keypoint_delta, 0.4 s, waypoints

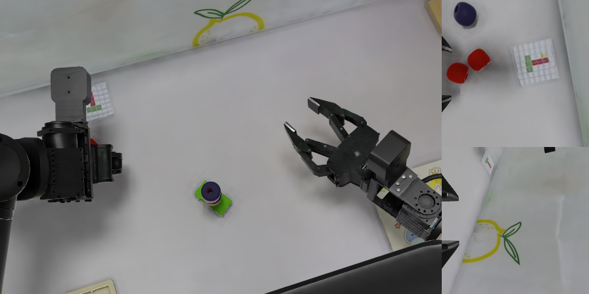R 122 804 202, -70 26 67, 69 0 72, 46. L -197 875 140, 0 99 13, 100 0 6, 48. Camera 928, 0 98 19, 100 0 0

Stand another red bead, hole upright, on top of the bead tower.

R500500500497500497503500503 L500536506494501493503499494
